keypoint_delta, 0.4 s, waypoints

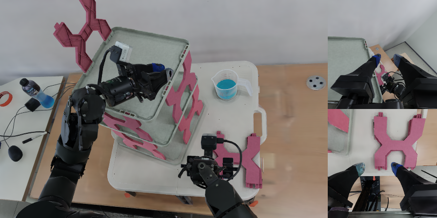R -60 910 282, 5 93 36, 99 -1 -13, 66. L -123 539 403, 79 30 53, 61 -38 -70, 34. Camera 993, -20 86 48, 97 23 0

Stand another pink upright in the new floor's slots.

R501509499495501498503503491 L512499498506494492504499499
